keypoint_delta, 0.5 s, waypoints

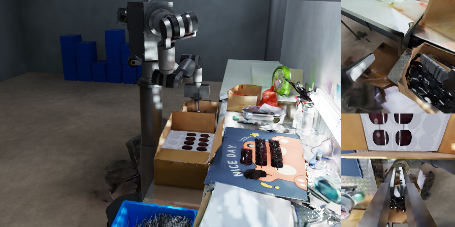R 157 632 1816, 1 100 1, -98 1 20, 6. L 175 632 2467, 69 67 28, 36 3 -93, 78. Base. Camera 923, 0 34 94, 100 0 0

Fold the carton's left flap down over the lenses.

R487547440496500502504499500 B500500502
